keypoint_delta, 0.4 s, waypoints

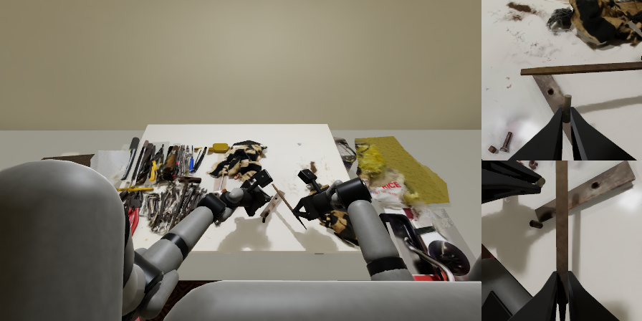R 176 656 412, -57 79 21, 75 40 52, 9. L 87 666 469, 75 56 35, 41 3 -91, 7. Base. Camera 738, 0 71 70, 100 0 0

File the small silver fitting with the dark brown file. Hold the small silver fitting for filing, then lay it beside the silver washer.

R505502502501500500486493492 L499508496504485518507487505 B500500500
